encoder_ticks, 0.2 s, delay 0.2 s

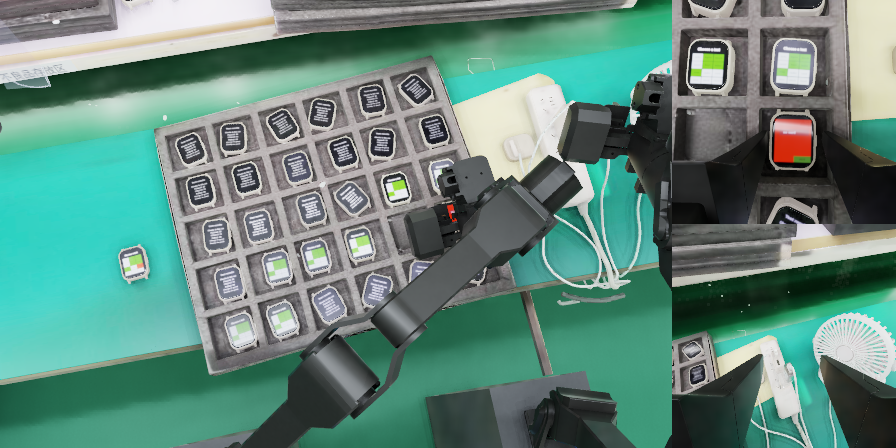R joints -17 71 73 -42 1 0, 341 -337 272, 72 -24 -65, -30 -95 1, 43. L joints -59 137 118 -61 -21 -62, 315 -166 43, 39 5 -92, 11 -99 -1, 45. Camera 80 58 1012, 25 -4 -97, -17 -98 0
1856,2851,2873,1565,2060,2045,43,1382,3605,3388,1353,1812,1337,45

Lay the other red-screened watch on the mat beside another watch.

1856,2851,2873,1565,2060,2045,44,1383,3601,3372,1370,1815,1336,45
